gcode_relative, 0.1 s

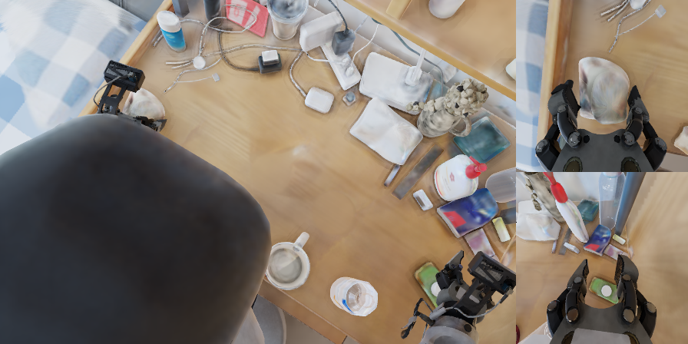R 367 -403 132, 85 0 -52, -1 -100 0, 49. L 279 293 48, 51 14 -85, 24 -97 -1, 91. Camera 163 -72 1056, 14 9 -99, 54 -84 0

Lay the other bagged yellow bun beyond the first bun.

T1 G91 G1 X0.0 Y0.0 Z0.0 A0.0 B0.0 C0.0 S49.7
T2 G91 G1 X2.7 Y-14.0 Z0.6 A0.0 B-0.1 C-3.8 S88.0
